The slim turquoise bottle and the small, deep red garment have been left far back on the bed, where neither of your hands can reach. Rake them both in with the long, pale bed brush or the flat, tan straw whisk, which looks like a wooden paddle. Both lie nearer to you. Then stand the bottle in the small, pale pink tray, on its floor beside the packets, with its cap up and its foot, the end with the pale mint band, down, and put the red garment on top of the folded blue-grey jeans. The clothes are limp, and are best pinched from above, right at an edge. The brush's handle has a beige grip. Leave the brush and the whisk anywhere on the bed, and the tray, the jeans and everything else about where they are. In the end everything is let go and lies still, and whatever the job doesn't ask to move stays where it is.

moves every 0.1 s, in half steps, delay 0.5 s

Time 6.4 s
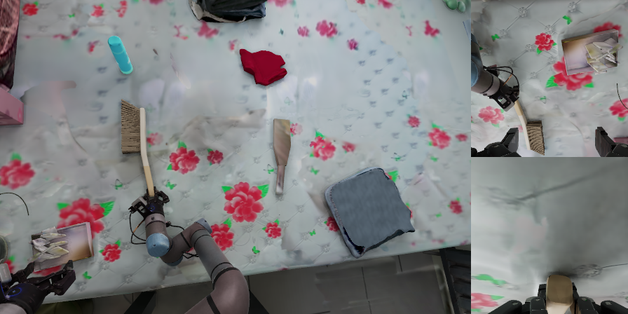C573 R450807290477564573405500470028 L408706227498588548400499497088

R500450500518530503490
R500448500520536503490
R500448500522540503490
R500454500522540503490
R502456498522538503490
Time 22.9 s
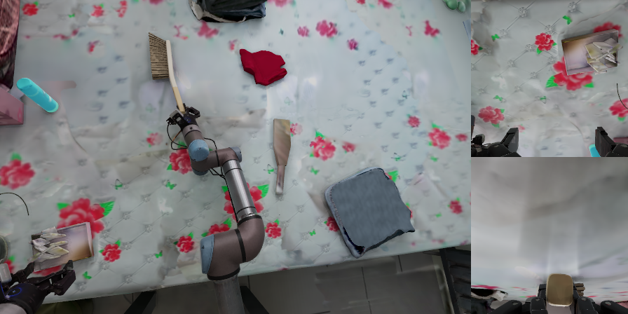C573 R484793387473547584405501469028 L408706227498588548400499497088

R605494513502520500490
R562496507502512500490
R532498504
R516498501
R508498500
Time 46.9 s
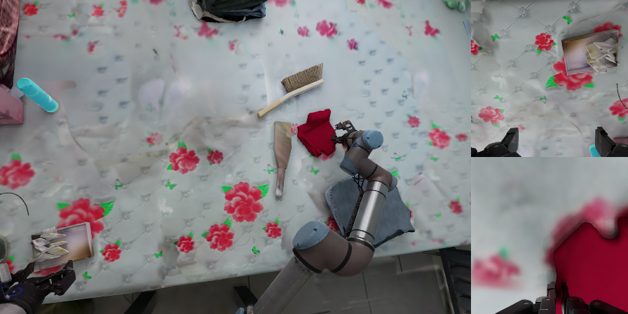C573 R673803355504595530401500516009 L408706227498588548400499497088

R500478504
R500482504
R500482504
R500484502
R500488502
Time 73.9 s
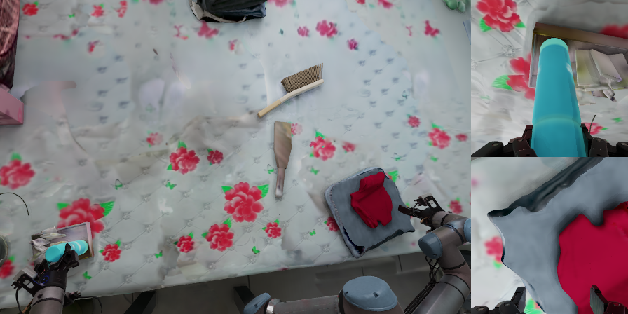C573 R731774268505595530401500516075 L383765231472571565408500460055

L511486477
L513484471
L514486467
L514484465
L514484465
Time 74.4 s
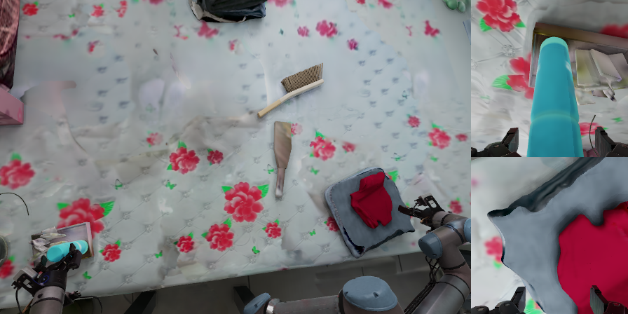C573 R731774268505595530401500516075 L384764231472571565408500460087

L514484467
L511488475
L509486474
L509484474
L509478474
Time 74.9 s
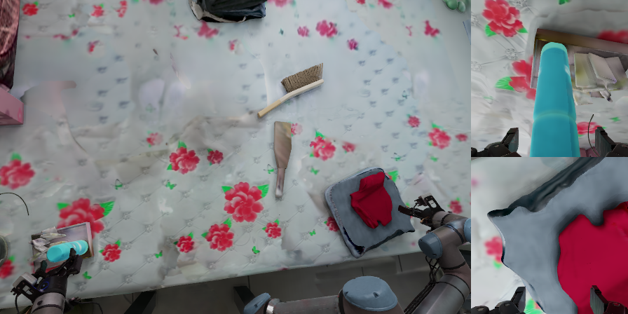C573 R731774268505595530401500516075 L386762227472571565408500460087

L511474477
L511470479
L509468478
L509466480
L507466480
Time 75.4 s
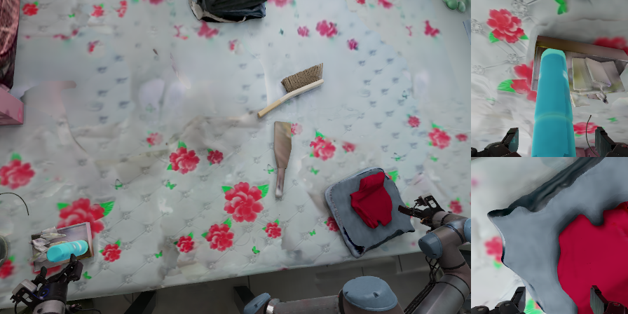C573 R731774268505595530401500516075 L387760222472571564408500460087

L507474484
L504482490
L502490494
L500494498
hold
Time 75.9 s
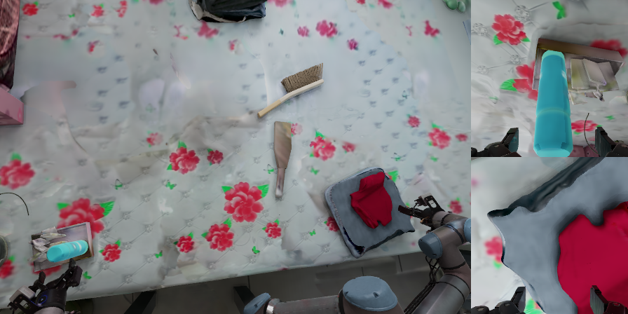C573 R731774268505595530401500516075 L389755219472571564408500460087

hold
hold
hold
hold
hold
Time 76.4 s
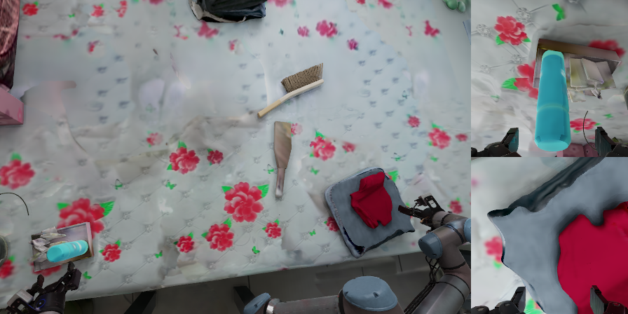C573 R731774268505595530401500516075 L389752218472571564408500460087

hold
hold
hold
hold
hold
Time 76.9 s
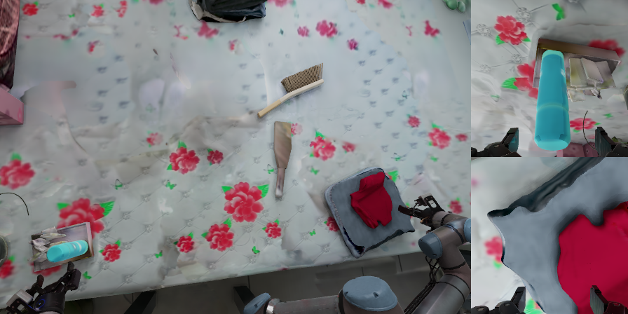C573 R731774268505595530401500516075 L389752217472571565408500460087

hold
hold
hold
hold
hold
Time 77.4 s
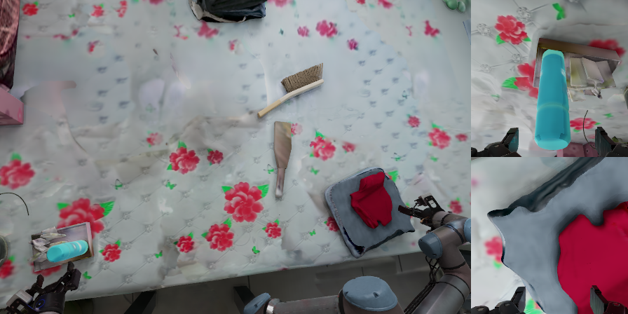C573 R731774268505595530401500516075 L389752218472571565408500460087

done
